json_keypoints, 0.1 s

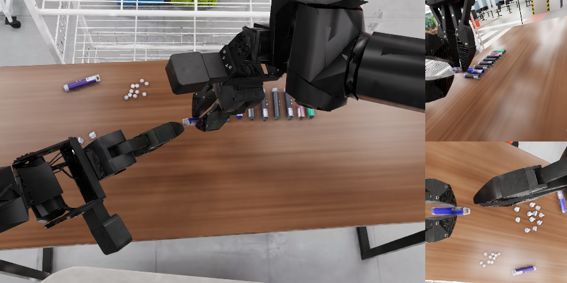R 465 -42 127, -4 38 -93, 97 25 7, 13. L 435 1 148, 48 -72 -50, -1 56 -83, 19. Camera 145 -10 901, 34 -6 -94, -6 -100 5
{"right": {"points": [469.2, -87.3, 238.5, 449.1, -46.2, 126.3, 480.8, -38.0, 128.5]}, "left": {"points": [377.4, 88.1, 208.1, 434.6, 12.4, 132.1, 435.1, -9.5, 164.3]}}

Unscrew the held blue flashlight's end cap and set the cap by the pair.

{"right": {"points": [467.8, -89.2, 237.3, 453.5, -49.3, 124.6, 470.9, -39.9, 127.5]}, "left": {"points": [379.1, 83.7, 205.8, 436.2, 8.0, 129.7, 436.6, -14.3, 162.4]}}
